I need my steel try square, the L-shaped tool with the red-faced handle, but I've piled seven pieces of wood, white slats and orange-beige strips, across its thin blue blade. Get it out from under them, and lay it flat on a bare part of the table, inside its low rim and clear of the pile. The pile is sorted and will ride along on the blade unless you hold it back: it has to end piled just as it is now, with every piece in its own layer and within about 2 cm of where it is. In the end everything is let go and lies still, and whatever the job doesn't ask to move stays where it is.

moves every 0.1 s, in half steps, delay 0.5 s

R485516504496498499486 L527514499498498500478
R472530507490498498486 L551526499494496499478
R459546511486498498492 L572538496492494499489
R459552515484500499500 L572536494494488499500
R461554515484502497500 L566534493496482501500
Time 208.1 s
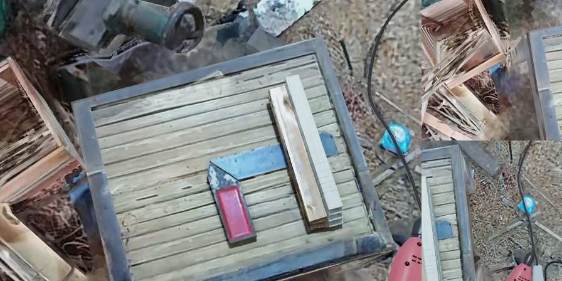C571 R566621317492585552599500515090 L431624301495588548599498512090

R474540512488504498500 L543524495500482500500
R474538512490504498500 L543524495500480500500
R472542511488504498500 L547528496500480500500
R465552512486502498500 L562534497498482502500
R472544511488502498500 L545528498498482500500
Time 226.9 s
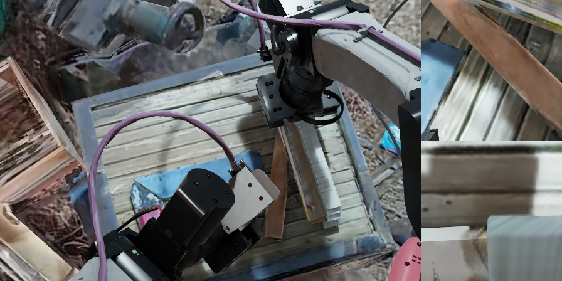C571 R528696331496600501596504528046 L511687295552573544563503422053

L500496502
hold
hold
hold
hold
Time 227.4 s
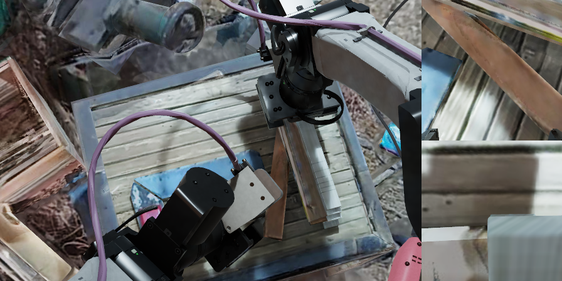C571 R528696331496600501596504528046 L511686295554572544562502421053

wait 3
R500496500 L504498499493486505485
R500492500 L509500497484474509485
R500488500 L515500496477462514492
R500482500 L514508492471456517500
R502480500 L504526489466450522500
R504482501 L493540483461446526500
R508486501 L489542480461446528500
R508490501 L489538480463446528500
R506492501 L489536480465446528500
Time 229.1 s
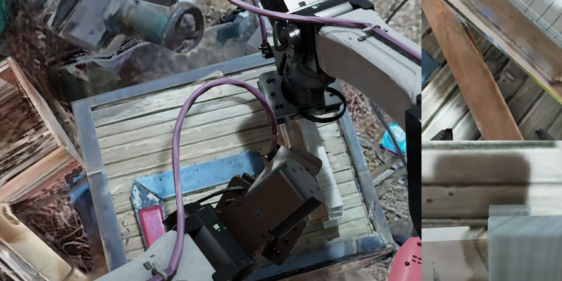C571 R528694331496600501596504527046 L522684295532586540584494446039

L468554474475462528500
L466554474482476523500
L468550476489486518500
L473546479491492515500
L475544479491494515500
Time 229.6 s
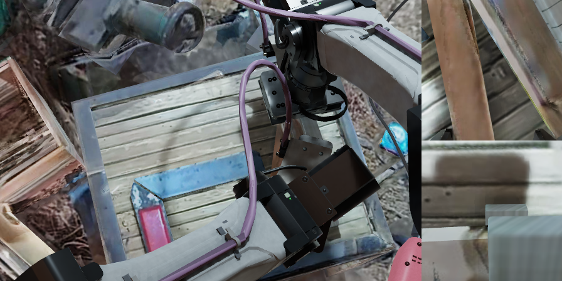C571 R528693331496600501596504527046 L526687294513595528596494473039

L473546479493496515500
L475550481493496515500
L477550482494496513500
L479548482494496513500
L479540482494496513500
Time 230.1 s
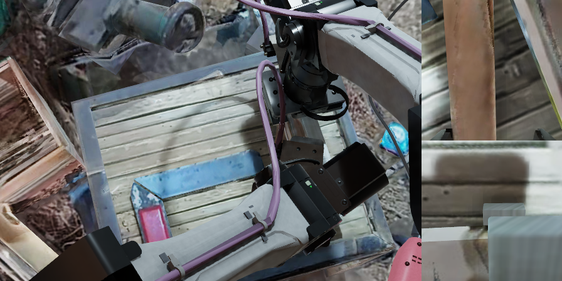C571 R529693331496600501596504528046 L525691294506597523599498485039

L477536482494496513500
L477532482494496513500
L477532482494496513500
L477532482494496513500
L477532482494496513500
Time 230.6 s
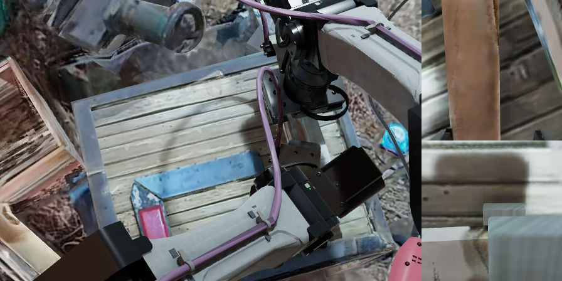C571 R529693331496600501596504528046 L524694293505597522599498485039

L479528482494498511500
L484516489496498510500
L486516489497498508500
L488514490497500508500
L488514490495500505500
L488514490495500505500
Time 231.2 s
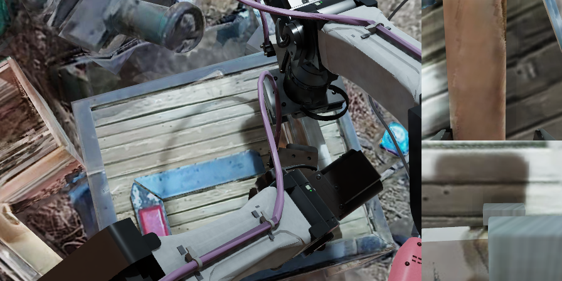C571 R529693331496600501596504528046 L524696293503598521599500486039

L488514490495500505500
L488514490495500505500
L485504491495500505505
L483494491493500505505
L483494491493500505500
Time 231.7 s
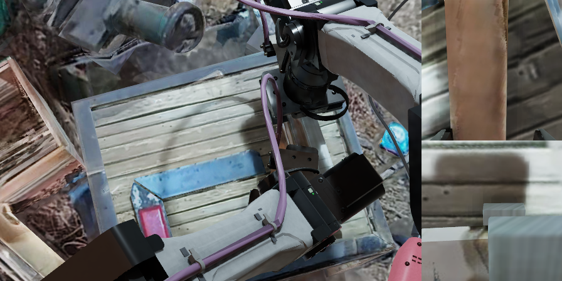C571 R529693331496600501596504528046 L524696293502597522599501487039

L485494491495500505500
L496492497
L502492502
L501498504
L503502507
L505502507
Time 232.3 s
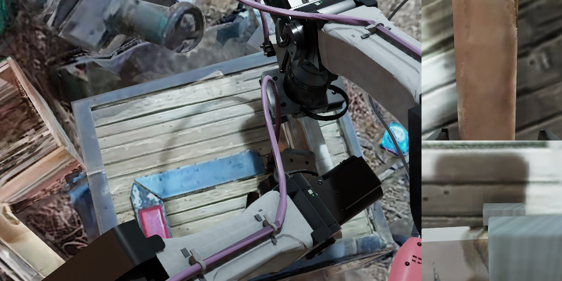C571 R529693331496600501596504528046 L522697291500598520599503487043

L508498510503500494500
L508498510503500494500
L507498509
L507498509
L507498507
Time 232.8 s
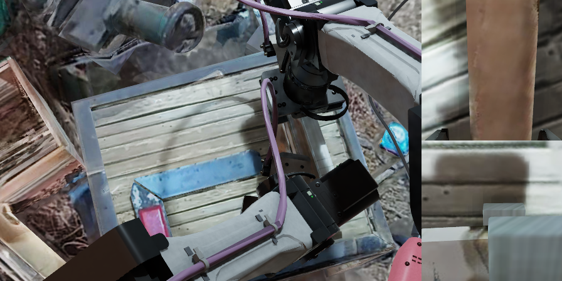C571 R529693331496600501596504528046 L520698290497598519599505487043

L507498507
L507498507
L507498509
L507498509
L507496507503500496474
L509494508501502496474
L507494507503500496486
L505494507500502498492
L505494505500502498492
L505494507501502496492
L505494505
L505494505
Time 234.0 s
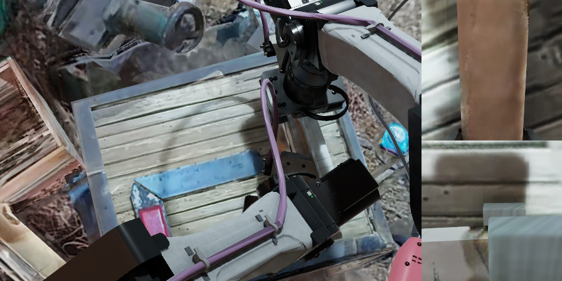C571 R529693331496600501596504528046 L521698291499598519599504487027

L506494503
L506494503
L506494503
L504494503
L502494502
L502494502
L502490502
L502488502
L504488503
L503488505
L505488505
L505488505
L507490505502498498490
L507492505502494498490
L511492504502488498490
L515492505503482496490
L517492505502478498490
L517492505502474498490
L515492505502474498490
L514492502504476499490
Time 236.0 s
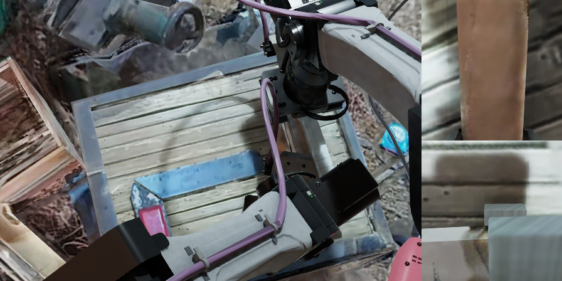C571 R529693331496600501596504528046 L521698291499598519599504487027

L510494500500482500490
L508494499498488500490
L508496501496492501490
L506496501494494501490
L506496499494494501490
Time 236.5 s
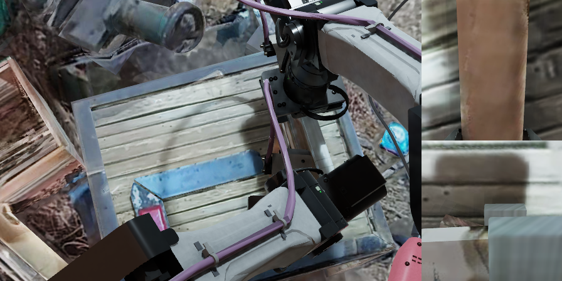C571 R529693331496600501596504528046 L523699291498598519600503498027

L504496499496494499490
L502496498
L500496500
L500496500
L500496500
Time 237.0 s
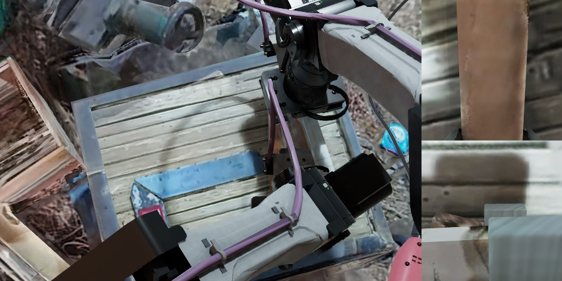C571 R529693331496600501596504528046 L524699291497599516600503502027

L500496502
L500496502
L502496502
hold
hold
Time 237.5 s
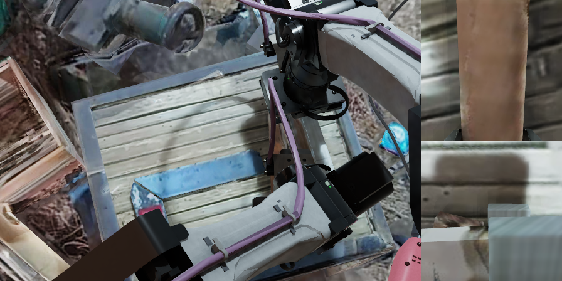C571 R529693331496600501596504528046 L525699291497599515600502503027

hold
hold
hold
L500500502502502500514
L500500502502502500509
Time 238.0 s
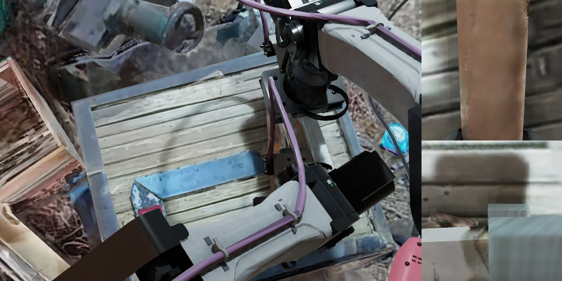C571 R529693331496600501596504528046 L525698291497599514600502504027

L500500502502502500505
hold
hold
hold
hold
hold
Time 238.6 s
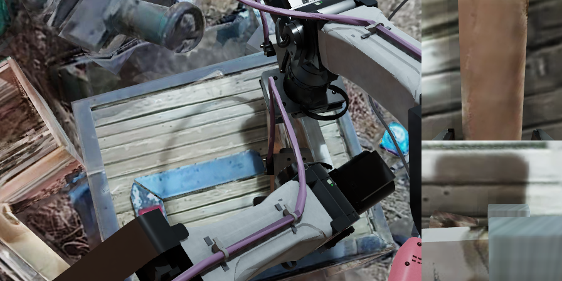C571 R529693331496600501596504528046 L525698291497599514600503504036

hold
L500490500
L498480500
L498470498
L498458498
L496456501500516498500
L493458505503532496500
L487464504505544495500
L481476505503550494500
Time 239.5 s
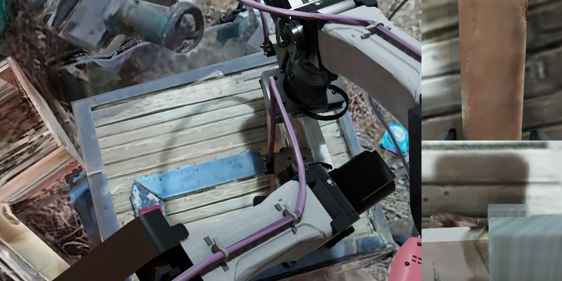C571 R529693331496600501596504528046 L524698291496599515600503504035

L481486505503554494500
L488488508503558492500
L494488509504560490500
L498484510504560490500
L500484512504560489500
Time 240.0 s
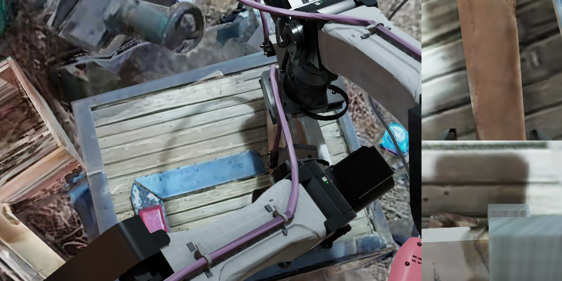C571 R529693331496600501596504528046 L523694291498599516599504490035

L502484513504560489500
L502484514502560488500
L504484515502560488500
L504484515504562487500
L504484513504562487500
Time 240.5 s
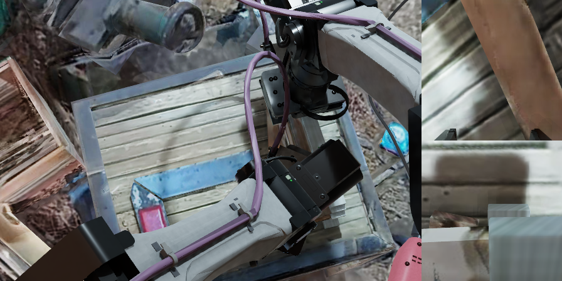C571 R529693331496600501596504528046 L518695293502599517591505458035

L506484513504560487500
L509482516504556487500
L510484512502548488500
L510484510502544488500
L512484512502542488500
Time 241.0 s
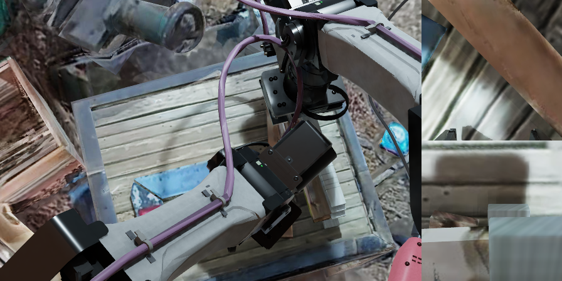C571 R529693331496600501596504528046 L515695297509598515572504431035

L514484515502542488500
L516484511500530488500
L519486507500520488500
L520488501498512487500
L518490501498508489500
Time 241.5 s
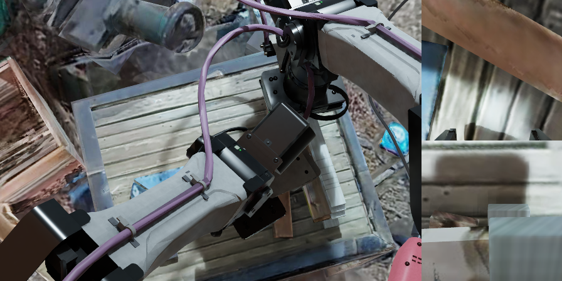C571 R529693331496600501596504528046 L513695300514598513549504413035

L516490501498504489500
L516490503498502489500
L516490503499502492500
L513490504501502494500
L510494504
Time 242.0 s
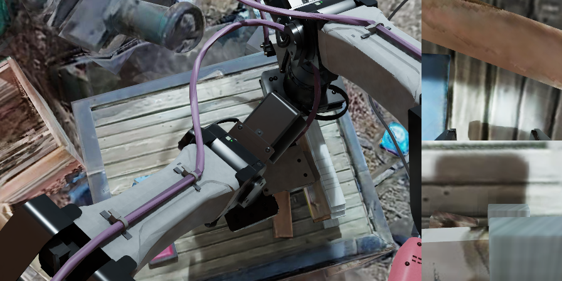C571 R529693331496600501596504528046 L513694301517598511537504407035

L504496501
hold
hold
hold
L500504500505500497470
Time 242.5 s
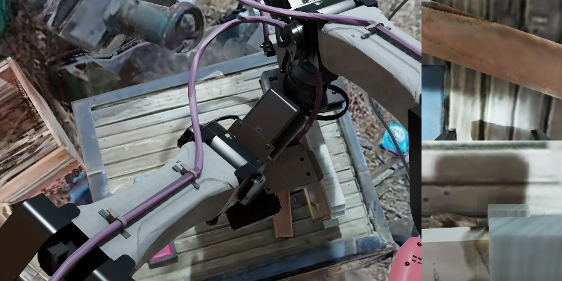C571 R529693331496600501596504528046 L515694301521597510535502406035

L500510500509500493470
L500518500514500492487
L498520498516500493500
L503512505516498493500
L507506509513498494500
L508500510511498498500
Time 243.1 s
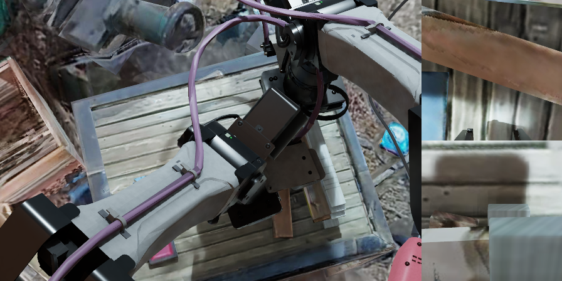C571 R529693331496600501596504528046 L515694302522597511535503406010

L507500505506498499500
L506502503
L510504504
L515504505
L523504508
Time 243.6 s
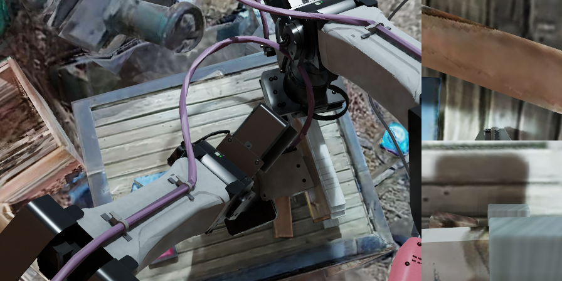C571 R529693331496600501596504528046 L515697302526595516535506407001

L525508508501496504500
L521512506499494506500
L517514505499494506500
L512514502497494506500
L504516501497494508500
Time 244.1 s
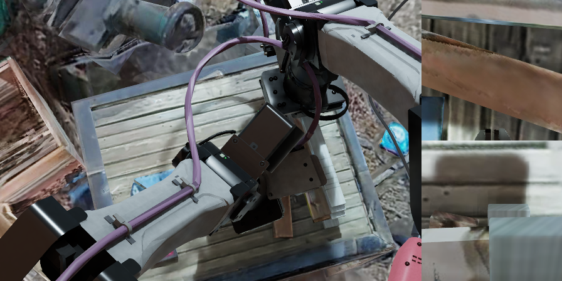C571 R529693331496600501596504528046 L518696302528594518534508406001

L504516499497494508500
L506516499497494508500
L504516499497494508500
L502514498497494508500
L502514498497494508500
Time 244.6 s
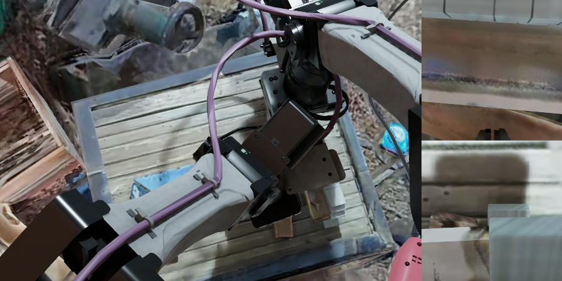C571 R529693331496600501596504528046 L524696304530594519533509406001

L498516498497494508500
L497516495497494508500
L491518494497494508500
L491516494497494508500
L490516496497494508500
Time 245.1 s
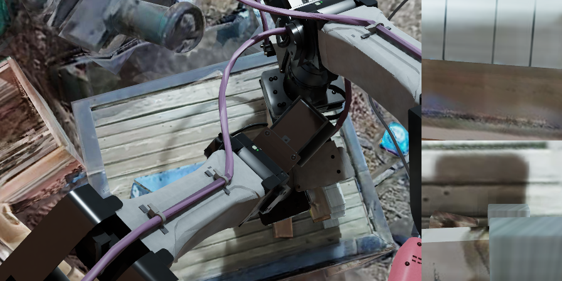C571 R529693331496600501596504528046 L527696305529594519534509406001

L491516494497494508500
L492514497497496506500
L492514497
L493512495
L493512495
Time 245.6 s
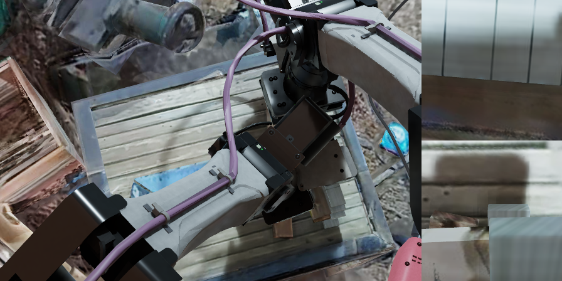C571 R529693331496600501596504528046 L528696305529594519534508406001

L491500494
L489488494
L484486487498500512500
L479482482497498520500
R500502500 L459482479498498526500
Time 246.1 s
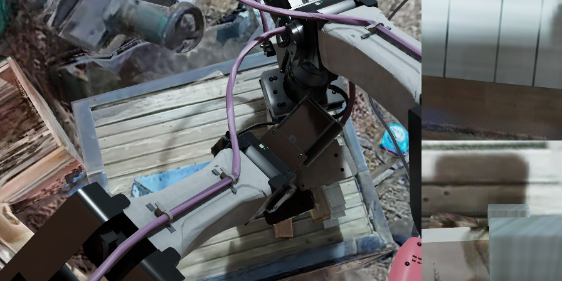C571 R529693331496600501596504528046 L527696305528594519536508407001

R500504500 L447484479498498524500
R500506500 L444484486499498520500
R500506500 L451482487499498516500
R500508498 L450484485499498518500
R500510498 L450484485499500520500
R501512496 L455484488499500516500
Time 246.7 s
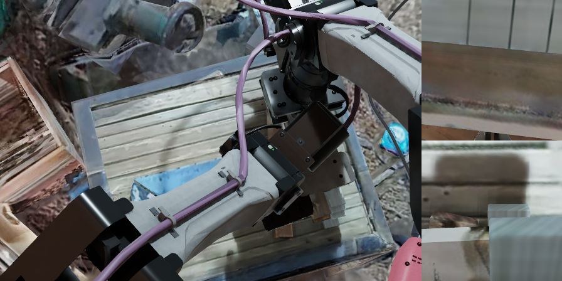C571 R529693331496600501596504528046 L525696303519597517535510407001

R501514496 L467488490500500510500
R503514494 L480492497
R503514492 L488492500
R503516492 L494494501
R504516490 L498498502
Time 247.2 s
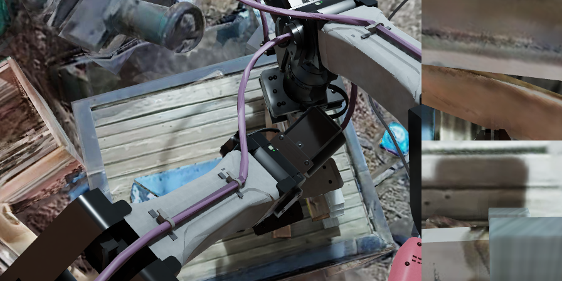C571 R528693332496600502596504528046 L519697301508598516535513407001

R504514490 L502500502
R504514490 L502502502
R504512490
R503510494 L501496504
R501508496 L501496504
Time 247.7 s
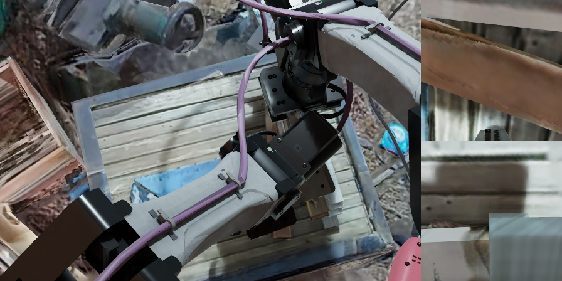C571 R528693332495600503596504528046 L516698300504599516535513407001

R500506498 L501496504
R500506498 L501496504
R500504498 L501498504
L502498502
L502498502
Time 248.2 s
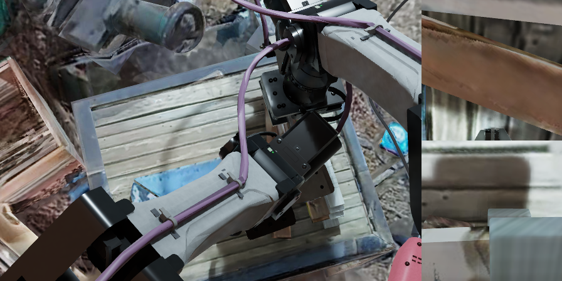C571 R529694331496600502596504528046 L516698300503599515535513407001

hold
L508498503
L515498505
L523498508
L527498511
L532498512
L533498508
L533498506
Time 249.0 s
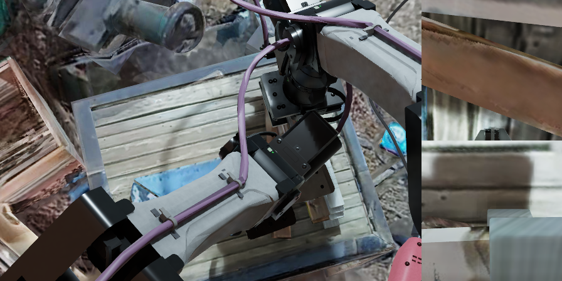C571 R529695331496600501596504528046 L516698300503599516535514407001

L532498504
L524498502
L520498499
L518498499
L520498499
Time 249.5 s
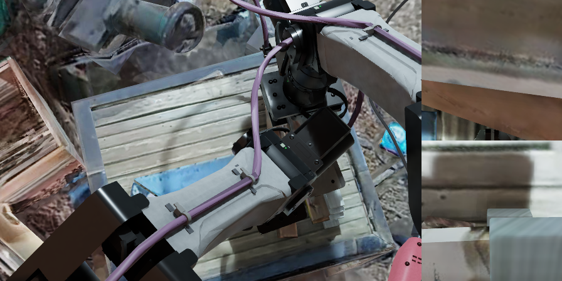C571 R529695331496600501596504528046 L520698302504598517535515408001

L522500500
L522500500
L516498499
L511500496
L509498495
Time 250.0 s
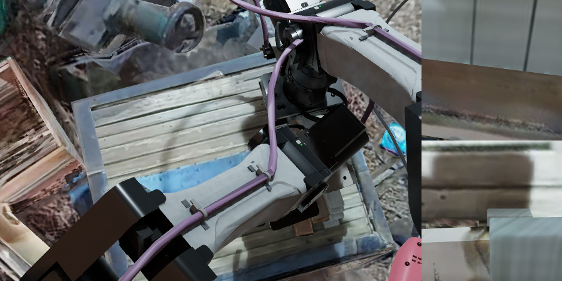C571 R529695331496600501596504528046 L524698304504598518535516408001

L509500495
L509500495
L509500495
L507500495
L507498495
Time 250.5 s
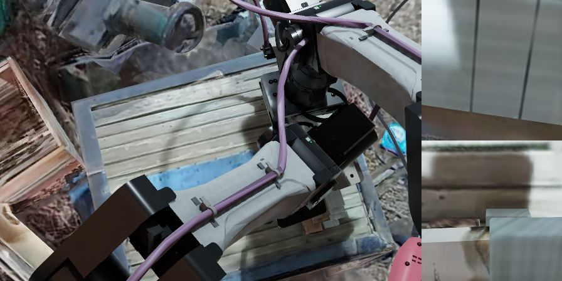C571 R529695331496600501596503528046 L526698304503598518535516408001

L507498495
L507498495
L507498497
L505500497
L504498499
L504500499
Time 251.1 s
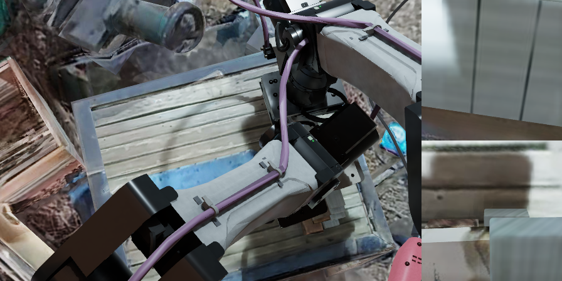C571 R529695331497600501596503528046 L526698304503598517535515408001

L504498499
L504498499
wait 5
L488496498
L476492496
L457478490
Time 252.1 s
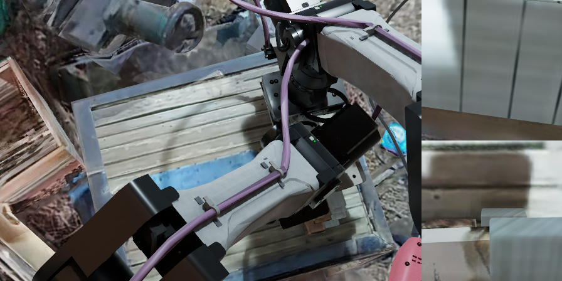C571 R529695331497600501596503528046 L527698304504599517535514408001

L439462487
R498500502 L419446486500494500500
L412430493504490499500
R500500502 L409430496506486499500
R498502502 L408434494504486499500
R496502501 L404442489502484500500
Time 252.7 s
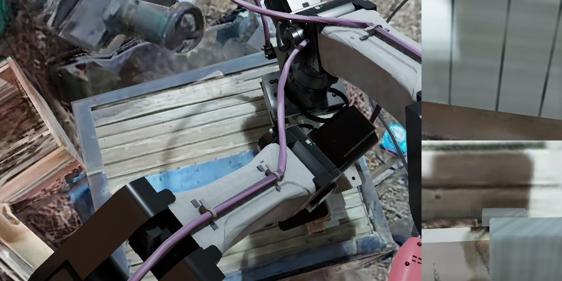C571 R529695331496600501596503527046 L526698302505599516535513407001

R496502501 L405448487502484500500
R494504501 L403446485502484502500
R494504501 L403446483502484500500
R494504501 L405450484502484502500
R496502501 L402452481502484502500
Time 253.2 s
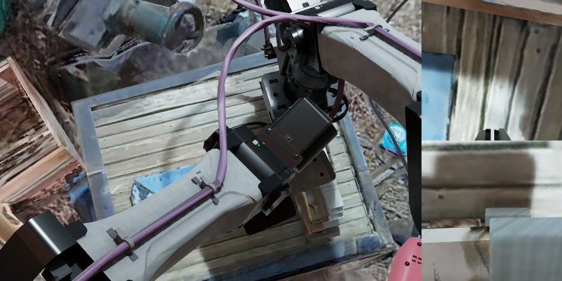C571 R529695331496600501596504527046 L514688300509598517542511410001

L400452479500486502500
L403458477500486502500
L401458475500486502500
L402460471498486502500
L406462471497488504500
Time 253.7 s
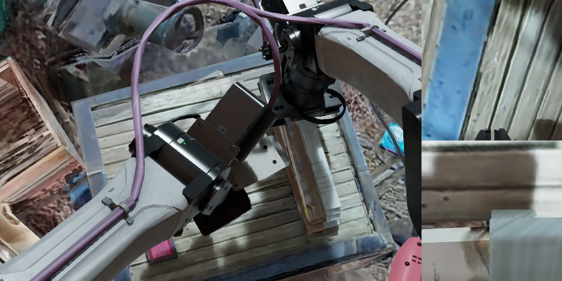C571 R528695331496600500596504527046 L500677299512598518553510416001

L406464469498488502500
L404464467498488502500
L408466468498490502500
L412468468498490502500
L422472470496494501500
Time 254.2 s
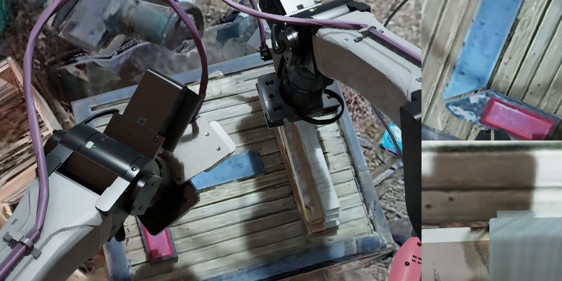C571 R528695331496600500596504527046 L484668297514597521563508423001

L430472474498494502500
L441470478500496502500
L457474480
L463476481504500503500
L467480482504498501500
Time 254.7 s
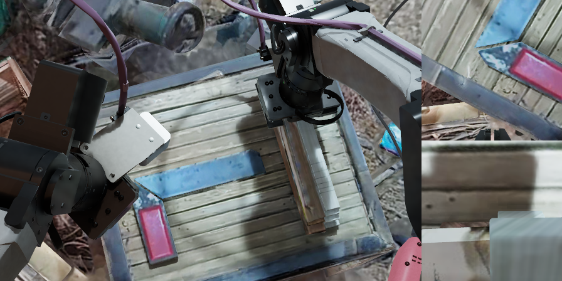C571 R527695331496600500596504527046 L469661295515596522572505431001

L466480484504496501500
L468480486
L470482487504496503500
L470482487504496503500
L470482487504496503500
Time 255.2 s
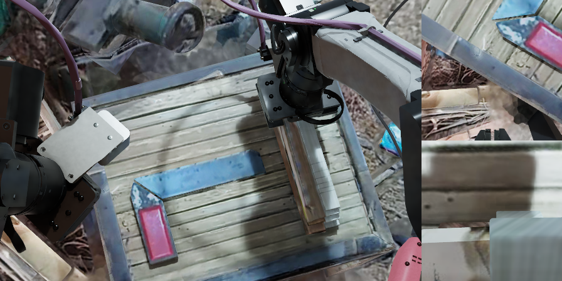C571 R528695331496600501596504527046 L460658293516597521575502434001

L476482488
L482484489
L486486487
L486488489
L487490492
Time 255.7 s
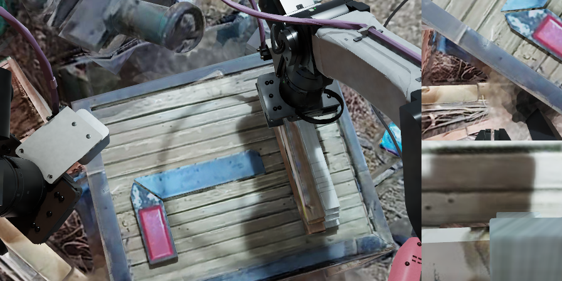C571 R528695331496600501596504527046 L456657292517596521577500437001

L491494494
L494500497
L494502499
L496502499
hold
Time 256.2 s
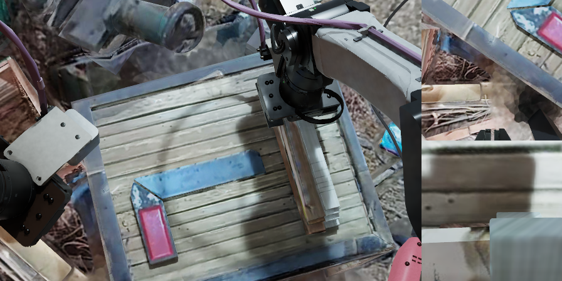C571 R528695331496600501596504527046 L454655292517596523578501437001

hold
hold
hold
hold
R496500499
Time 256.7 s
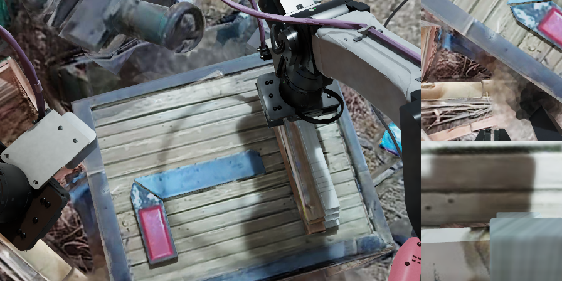C571 R528695331496600501596504527046 L454655291516596523577502437001

R494502497
R496502497502502500500
R498504500
R500506500506502501500
R503508496506502501500
R503508492506502501500
R503504492
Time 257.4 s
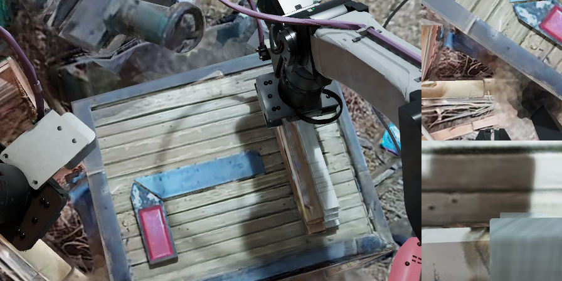C571 R527695331496600501596504528046 L453655291515596523578503437001

R503498494
R503498494
R503498494
R503498494
R503498494
